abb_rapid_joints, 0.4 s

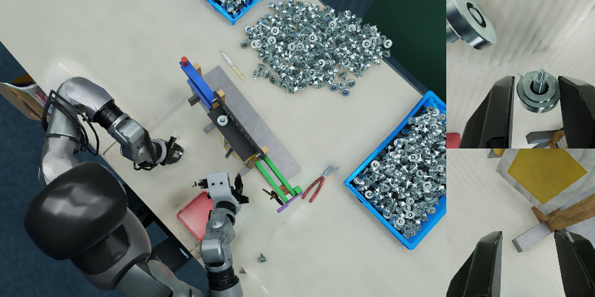R joints -28 -52 23 -45 36 64 3, 270 -95 83, 62 40 -67, 73 -60 31, 28. L joints -75 59 -82 -37 92 -54 -42, 215 57 31, 40 -27 -88, 88 38 28, 24. Camera 201 -133 1013, 11 12 -99, 72 -69 0
T_ROB_R: MoveAbsJ [-28.2,-52.1,22.7,-45.3,36.2,64.2,2.7], vmax, fine, tool0;
T_ROB_R: g_MoveTo 28.4;
T_ROB_L: MoveAbsJ [-75.2,58.8,-82.5,-37.2,91.7,-54.3,-41.5], vmax, fine, tool0;
T_ROB_L: g_MoveTo 23.8;

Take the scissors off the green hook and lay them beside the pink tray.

T_ROB_R: MoveAbsJ [-16.5,-29.9,-0.8,-46.0,48.6,75.9,-11.5], vmax, fine, tool0;
T_ROB_R: g_MoveTo 27.6;
T_ROB_L: MoveAbsJ [-76.7,60.4,-79.7,-37.0,81.6,-55.3,-31.8], vmax, fine, tool0;
T_ROB_L: g_MoveTo 0.0;
